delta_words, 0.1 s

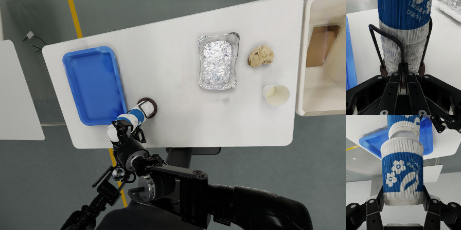R -302 455 -225, -76 62 19, -24 0 -97, 62. L -312 682 -278, 25 47 85, 96 0 -28, 6. Camera 753, -20 93 -31, 98 22 0

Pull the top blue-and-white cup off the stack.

R right 0 tipaway 0 close 2 L right 0 close 2
